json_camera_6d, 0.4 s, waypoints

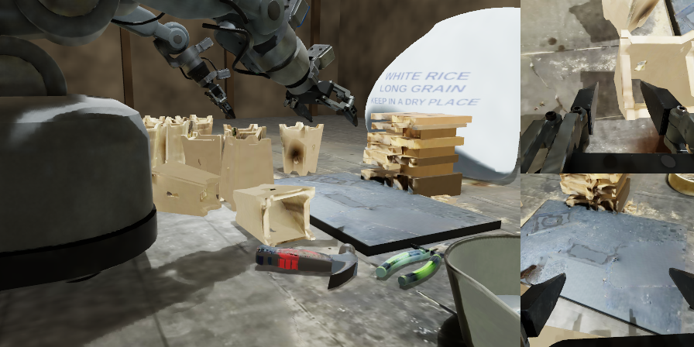R 142 -97 833, 54 48 69, 72 15 -67, 101. L -93 -188 1398, 59 76 27, 28 12 -95, 43. Camera 298, 0 -98 -21
{"right": {"position": [0.142, -0.097, 0.833], "rotation": [0.425, -0.866, 0.265, 0.724, 0.149, -0.674], "gripper": 0.101}, "left": {"position": [-0.093, -0.188, 1.398], "rotation": [0.759, -0.635, 0.144, 0.284, 0.124, -0.951], "gripper": 0.043}}

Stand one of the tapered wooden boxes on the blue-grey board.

{"right": {"position": [0.063, -0.100, 0.921], "rotation": [0.188, -0.880, 0.436, 0.950, 0.050, -0.308], "gripper": 0.101}, "left": {"position": [-0.093, -0.188, 1.398], "rotation": [0.759, -0.636, 0.143, 0.283, 0.124, -0.951], "gripper": 0.042}}
